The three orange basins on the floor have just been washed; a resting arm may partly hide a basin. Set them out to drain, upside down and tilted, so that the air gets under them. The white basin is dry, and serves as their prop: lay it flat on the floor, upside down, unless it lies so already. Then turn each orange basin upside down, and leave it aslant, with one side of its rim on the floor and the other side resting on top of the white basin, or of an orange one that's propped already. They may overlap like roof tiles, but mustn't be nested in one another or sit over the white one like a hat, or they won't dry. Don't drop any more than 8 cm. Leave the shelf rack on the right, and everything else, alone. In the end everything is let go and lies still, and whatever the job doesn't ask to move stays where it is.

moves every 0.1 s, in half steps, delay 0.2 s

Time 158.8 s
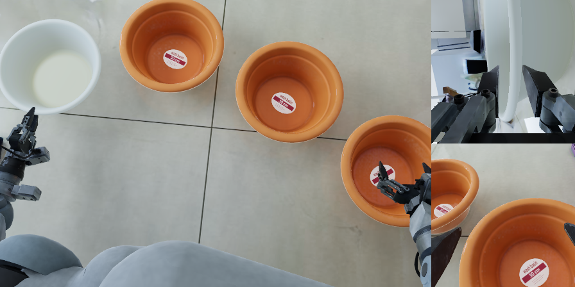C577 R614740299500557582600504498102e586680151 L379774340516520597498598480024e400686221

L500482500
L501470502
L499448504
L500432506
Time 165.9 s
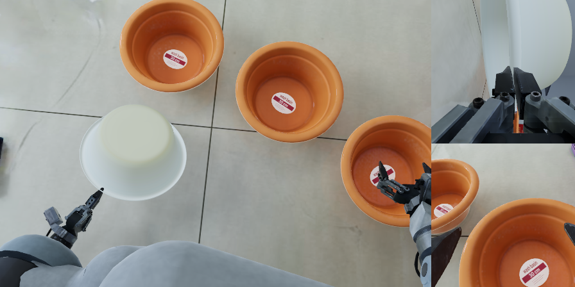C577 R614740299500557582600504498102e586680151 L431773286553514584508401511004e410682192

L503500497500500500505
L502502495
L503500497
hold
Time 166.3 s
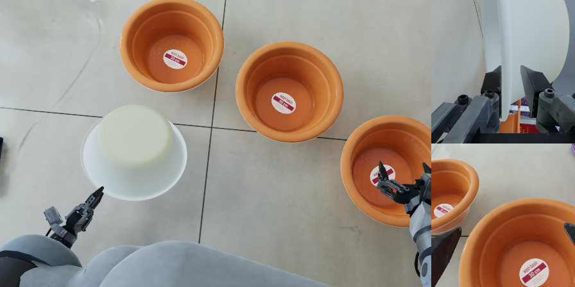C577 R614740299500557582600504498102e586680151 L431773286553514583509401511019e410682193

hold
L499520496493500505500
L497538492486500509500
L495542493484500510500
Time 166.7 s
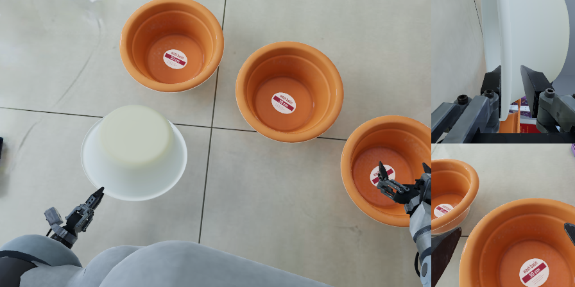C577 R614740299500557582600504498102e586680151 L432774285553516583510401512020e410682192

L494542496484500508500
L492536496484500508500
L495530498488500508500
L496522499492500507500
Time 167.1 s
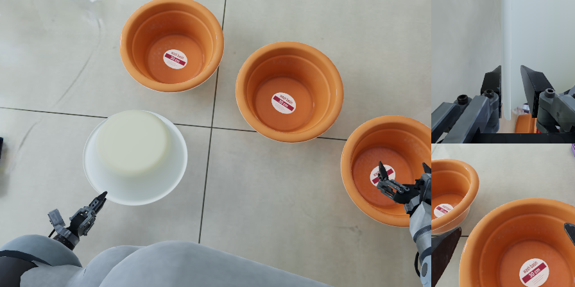C577 R614740299500557582600504498102e586680151 L431784284552529580516404525020e410681192

L496512501495498504500
L496508501496498501500
L496512499495500504500e489494504
L496514499495500504500e489494504
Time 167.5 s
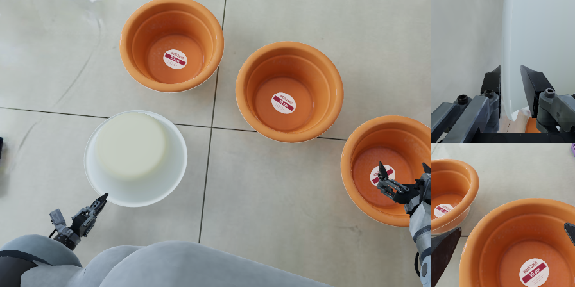C577 R614740299500557582600504498102e586680151 L431788283551536578520407530020e410681191

L501512496495502504500
L499514496495500504500
L497512499494500502500
L498508501
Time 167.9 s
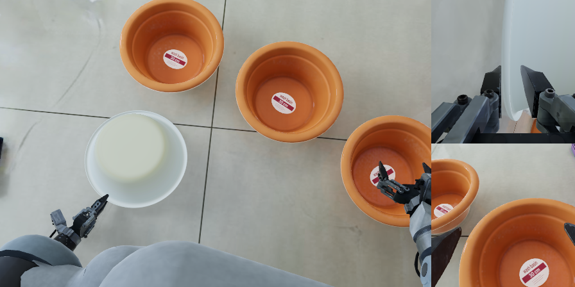C577 R614740299500557582600504498102e586680151 L430791283549540577522409534020e409680191

hold
hold
hold
hold
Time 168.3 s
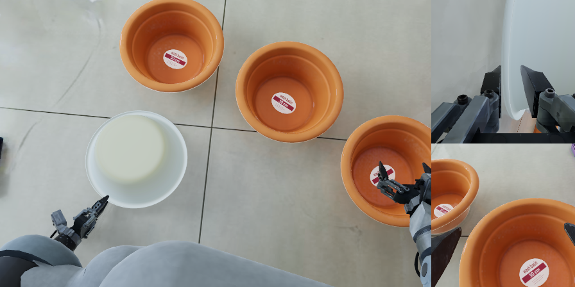C577 R614740299500557582600504498102e586680151 L430793282549542576522409536020e409680191

L490498489
L481498477
L470490457
L466480444
L459458479501500504505
L457436523506502504505
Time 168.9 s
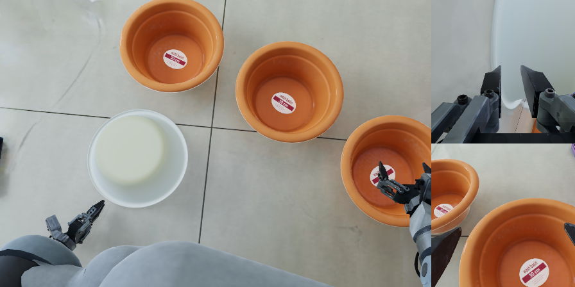C577 R614740299500557582600504498102e586680151 L426791277549542576522409536020e407678190

L465426570508504504509
L474434588507502502506
L486446586507502502509
L492460573505502502506
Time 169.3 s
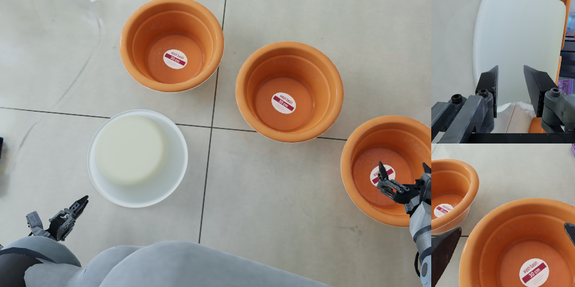C577 R614740299500557582600504498102e586680151 L418780283549541577524409533027e402671187

L495466570504502501500
L497476546e478494521
L499480547504502501506e479496524
L508486552503502501506
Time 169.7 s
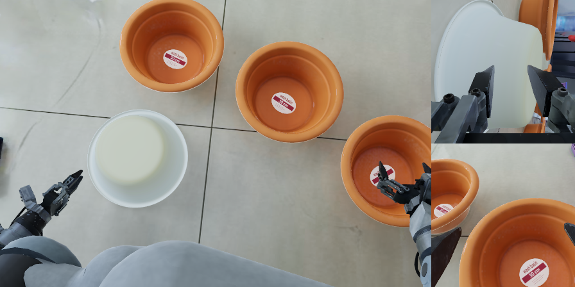C577 R614740299500557582600504498102e586680151 L416772297550539578525408530034e398670191

L508478571
L505482549504502501500
L506484549505502502506e484502527
L512492557503500501506e484506533
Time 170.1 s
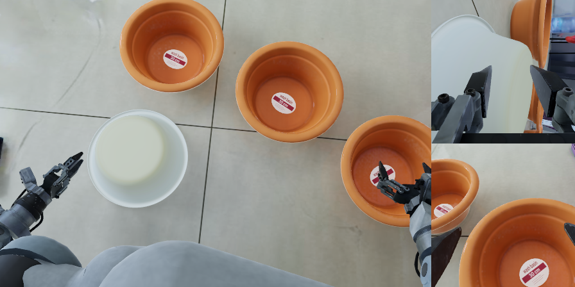C577 R614740299500557582600504498102e586680151 L417769307550539578526408529039e396671195

L521488571
L516490545
L516492545504502501506
L520498557504500501505
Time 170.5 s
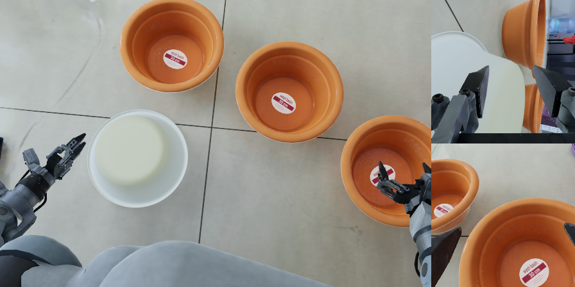C577 R614740299500557582600504498102e586680151 L419766320550537578526407527045e394673202

L525494572
L515498543e492508532
L517500543503502501500e492506537
L525506553503502501500
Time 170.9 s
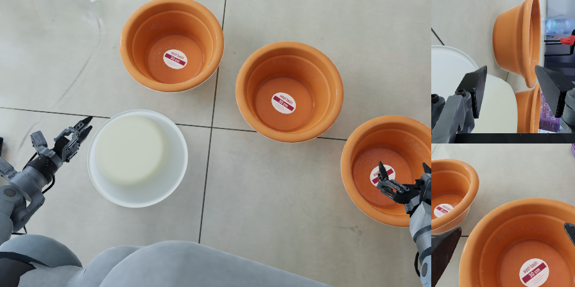C577 R614740299500557582600504498102e586680151 L423765331550535579526407524049e395677208

L530500568504500501500
L517500543
L520504540
L527508552503500501500
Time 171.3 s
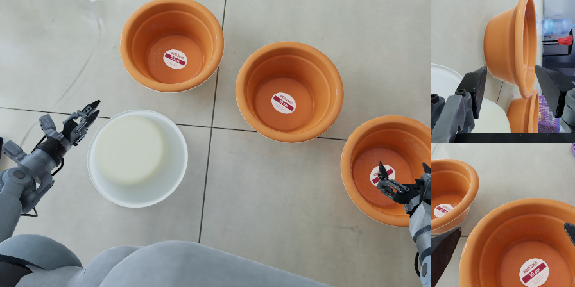C577 R614740299500557582600504498102e586680151 L428765342550533580527406522049e396681215

L533502563
L521504541
L517506530502500499500
L516508528e504508530
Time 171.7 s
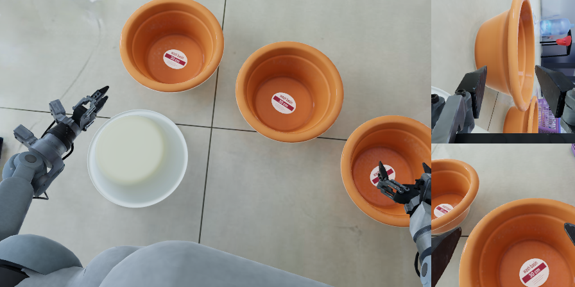C577 R614740299500557582600504498102e586680151 L433765352550532580527406520049e399685222

L517506530e504506530
L513506525503500501500
L510504518
L508506512
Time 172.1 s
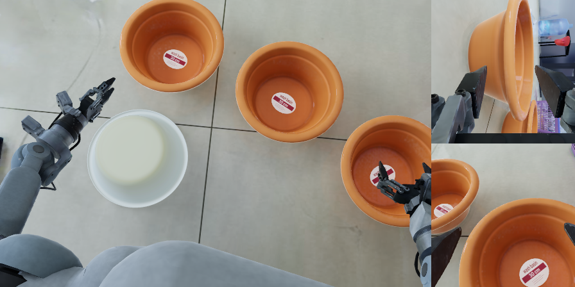C577 R614740299500557582600504498102e586680151 L436766358551531581527406519049e400687227

L508506512
L508506512
L508506510
L506504511
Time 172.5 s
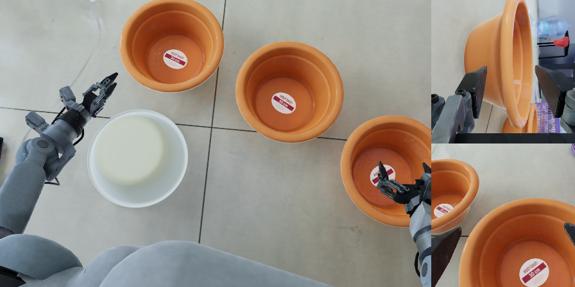C577 R614740299500557582600504498102e586680151 L438766361550530581527405518049e402688230

L505504507
L504504501
L503506497
L501504497e495496504
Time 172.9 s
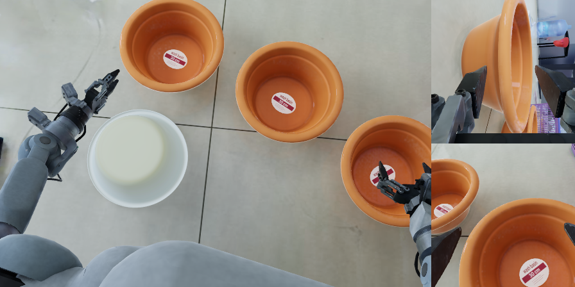C577 R614740299500557582600504498102e586680151 L439766363550530581527405518049e402689232

L501504497e493496505
hold
hold
hold
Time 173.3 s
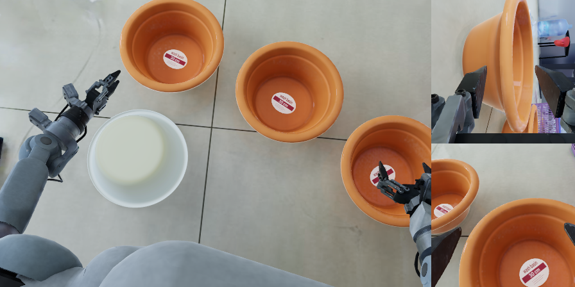C577 R614740299500557582600504498102e586680151 L439767363550530581527406518049e402688233

L514510523
L531518546
L537514551502500499483
L528514543502500499483
L513512525500500500460
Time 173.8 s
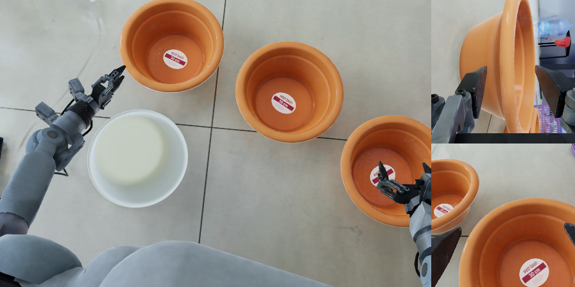C577 R614740299500557582600504498102e586680151 L442768367550530581527406518049e405690236

L506506511500500500464
L501500502500500500477
L501500497498500501491
L502480499505500496491
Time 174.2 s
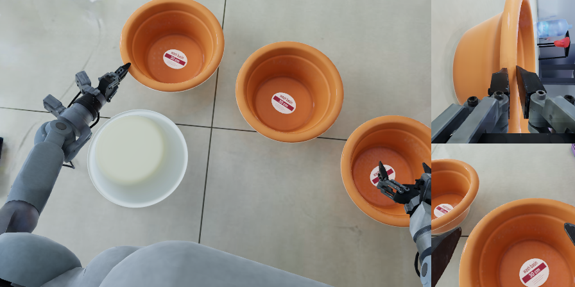C577 R614740299500557582600504498102e586680151 L445770373551529581527405517009e409692242

L501460497512500492491
L497432499519500489492
L496412501524500485493
L496402501523500486495
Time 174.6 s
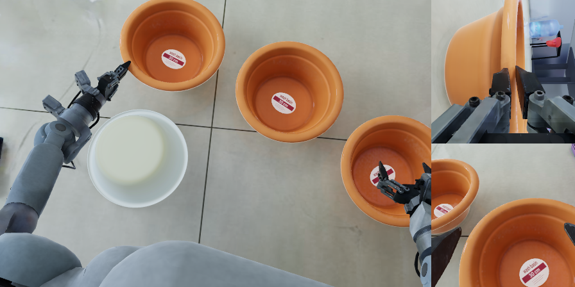C577 R614740299500557582600504498102e586680151 L446764373552522582523403512007e408692241

L496402501521498488500
L501434502514500493500
L501472504507500495500
L499492503
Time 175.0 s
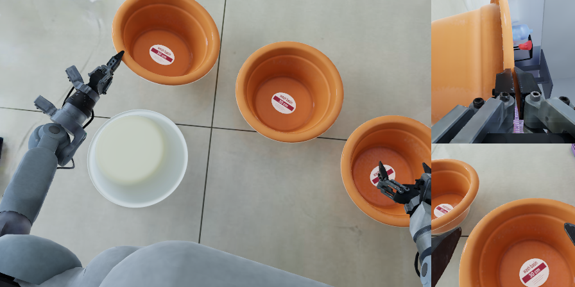C577 R614740299500557582600504498102e586680151 L446747373553506585515401498003e406691236

L499496503
L501494502
L501494502
L501494502
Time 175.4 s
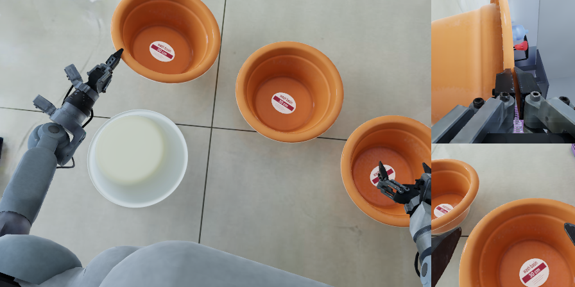C577 R614740299500557582600504498102e586680151 L445746373553504585514401496003e406691236

L501496502
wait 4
L494492494501500510497
L487486488505500520497
L476478481510498528497
L472476476510498535497
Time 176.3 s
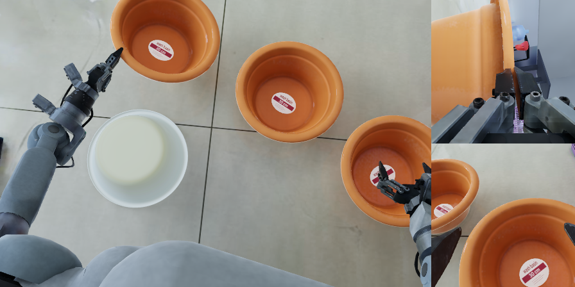C577 R614740299500557582600504498102e586680151 L445744372552505585518402495003e404690235

L474474473511500537497
L474470473511500537497
L474474473511500537497
L474474473511502537497
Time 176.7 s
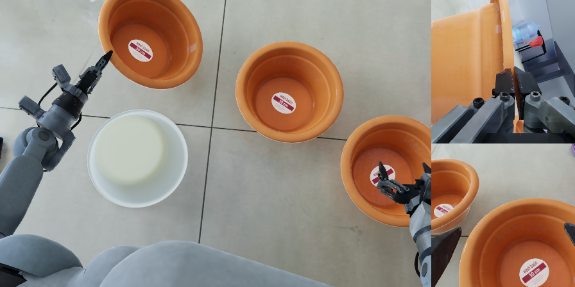C577 R614740299500557582600504498102e586680151 L440740368549511586542410488003e397684227

L472474474509502537497
L472474474509502537497
L475474471509504537497e474462467
L475478471509504537497e477462466
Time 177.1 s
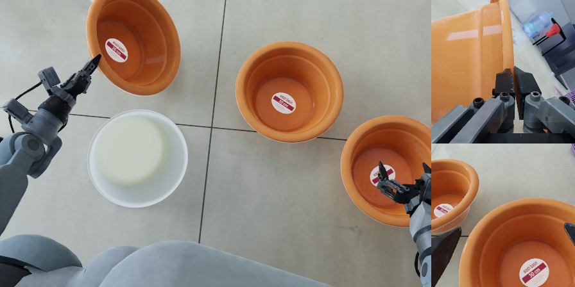C577 R614740299500557582600504498102e586680151 L434736363546518587565426481003e389675221

L473476471509502537497
L474478469507504538497
L479480463507506538497
L478484461507506538497
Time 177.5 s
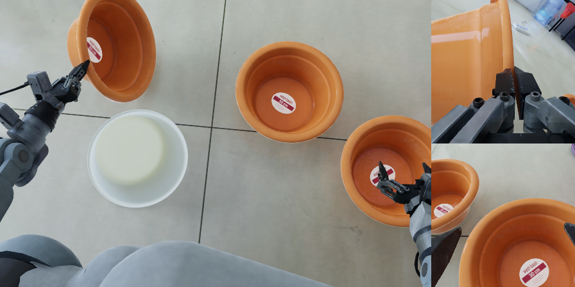C577 R614740299500557582600504498102e586680151 L429732356542525587582448476003e383667215

L480488456507506538497
L482488453507508538497
L485492450508508535497
L482496449509508537497e497464461
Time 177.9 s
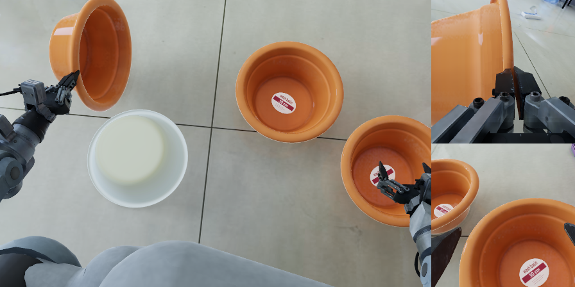C577 R614740299500557582600504498102e586680151 L425730349538531587591471470003e379657210

L483506445510508535497e504472458
L482508443512506534497
L481518439514506535497
L484522438516508533497
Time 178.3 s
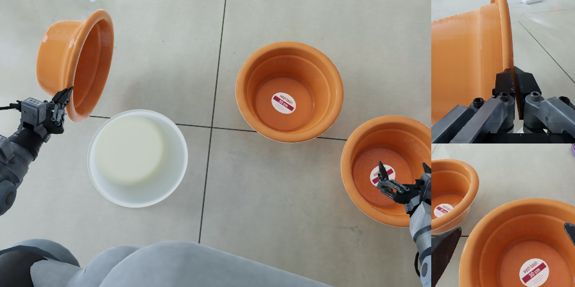C577 R614740299500557582600504498102e586680151 L421730337535534587593502462003e378649202

L484534436513506531497
L479542435515504531497
L485528458509502518497e528516465
L484532459507500519497e532522463
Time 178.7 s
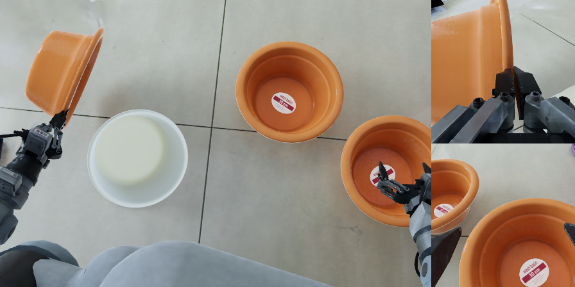C577 R614740299500557582600504498102e586680151 L419734327532532589587526459003e380646195

L484530455516504528497
L484532461511502519497
L484540459509500518497
L484540455515502524497
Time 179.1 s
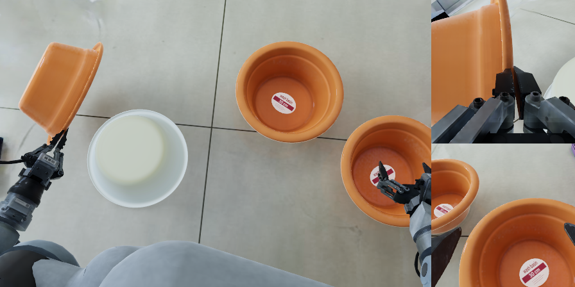C577 R614740299500557582600504498102e586680151 L417740317530529591579545459003e387650187

L484544455509500518497
L481544458509500518497
L482544455515502524497
L482550453511500519497
